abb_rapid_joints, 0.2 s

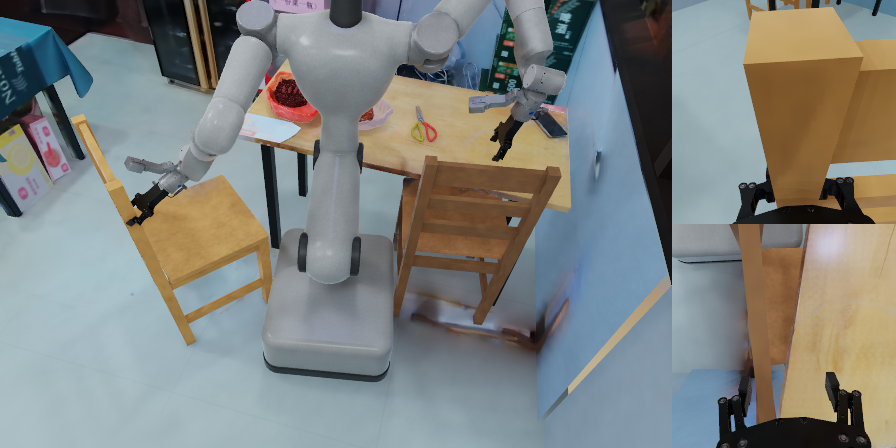R joints 130 37 87 -126 -12 -23 -66, -22 -456 208, 16 18 -97, 99 -1 17, 70. L joints 69 12 -26 -96 -86 -43 61, -261 593 24, -56 69 -46, 77 63 0, 35. Camera -1170 -72 1073, 67 4 -74, 10 -99 3
T_ROB_R: MoveAbsJ [129.6,37.1,87.0,-126.3,-12.4,-23.1,-65.7], vmax, fine, tool0;
T_ROB_R: g_MoveTo 70.0;
T_ROB_L: MoveAbsJ [69.2,11.7,-25.7,-96.4,-85.6,-42.6,60.8], vmax, fine, tool0;
T_ROB_L: g_MoveTo 35.4;

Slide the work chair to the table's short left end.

T_ROB_R: g_MoveTo 70.6;
T_ROB_L: MoveAbsJ [68.4,13.5,-25.9,-96.6,-85.2,-41.8,60.4], vmax, fine, tool0;
T_ROB_L: g_MoveTo 0.0;
